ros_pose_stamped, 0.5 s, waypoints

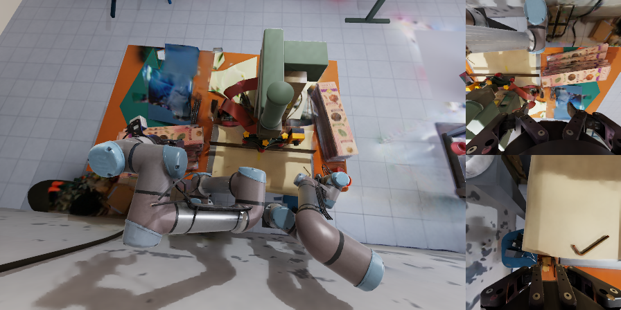R 213 -503 13, 0 -1 -100, 100 7 0, 24. L 265 289 572, 50 -1 -87, 1 100 0, 87. Camera 46 -2 1182, 28 6 -96, 9 -100 -3
right_pose: {position: {x: 0.2126, y: -0.5033, z: 0.0133}, orientation: {x: 0.682, y: 0.732, z: -0.003, w: 0.001}}
right_gripper: {position: 0.0239}
left_pose: {position: {x: 0.2647, y: 0.2885, z: 0.5720}, orientation: {x: 0.004, y: 0.967, z: -0.002, w: 0.256}}
left_gripper: {position: 0.0871}

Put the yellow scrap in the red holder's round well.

right_pose: {position: {x: 0.2129, y: -0.5033, z: 0.0409}, orientation: {x: 0.682, y: 0.732, z: -0.003, w: 0.001}}
right_gripper: {position: 0.0000}
